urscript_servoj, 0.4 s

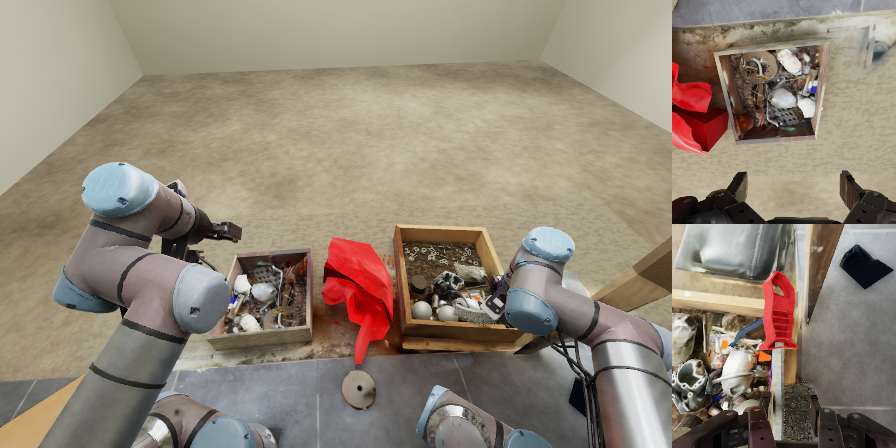R joints 60 -119 130 -106 -94 -124, 314 -347 206, 4 -9 -100, -100 -8 -3, 39. L joints 73 -126 111 -102 -81 -16, 375 370 423, 48 1 -88, -3 100 0, 87. Camera -47 60 922, 69 4 -72, 4 -100 -2
servoj([1.0514, -2.0834, 2.2769, -1.8425, -1.6455, -2.1593]) # right
rq_move(142) # right
servoj([1.2749, -2.1953, 1.9368, -1.7813, -1.4172, -0.2742]) # left
rq_move(1) # left

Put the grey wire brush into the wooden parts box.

servoj([1.2131, -1.5934, 1.9694, -2.0541, -1.6428, -1.9699]) # right
rq_move(255) # right
